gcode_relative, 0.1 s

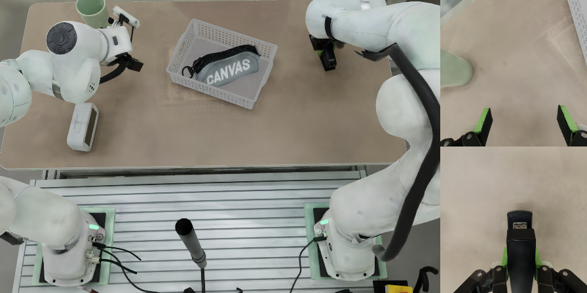R 518 -368 60, 0 1 -100, 22 -98 -1, 30. L 478 240 98, 45 -16 -88, -51 -86 -10, 82. Camera -182 -28 1085, 35 -1 -94, -2 -100 0

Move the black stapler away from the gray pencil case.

T1 G91 G1 X-0.6 Y-0.1 Z-2.9 A0.0 B0.0 C0.0 S0.3
